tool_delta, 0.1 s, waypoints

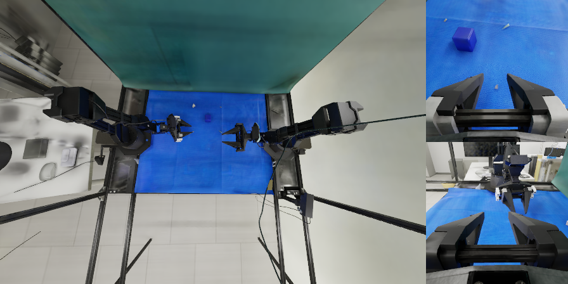R 94 615 153, -100 -1 -1, -1 -2 100, 33. L -112 723 232, 88 45 15, 16 1 -99, 31. Camera 786, 5 98 20, 100 -5 0

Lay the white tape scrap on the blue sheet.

R502504495500501501501 L525495457501499498502
